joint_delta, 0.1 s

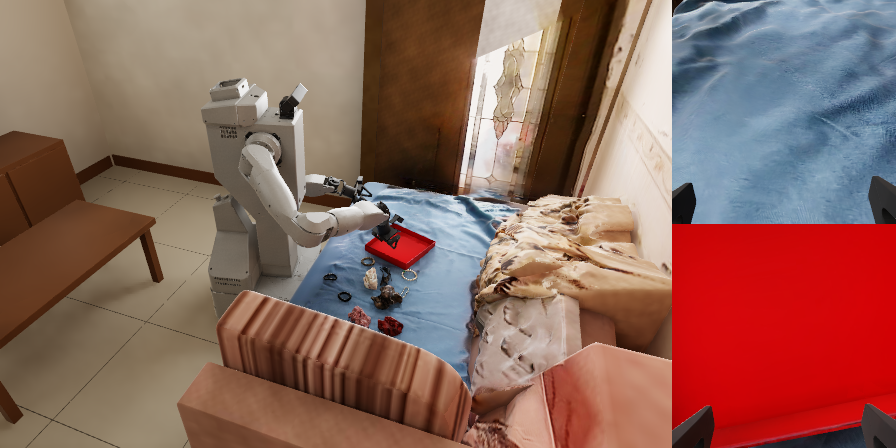R joints -72 -53 95 106 -88 -54 -15, 560 -135 78, 23 24 -94, 73 -69 1, 77. L joints -31 4 2 -127 3 25 0, 445 244 73, 94 0 -34, -1 -100 -2, 89. Torso joints -625. Base. Camera 556 -1785 1302, -12 82 -56, 99 14 0

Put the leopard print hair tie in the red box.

R500500501500500500501501 B500500500
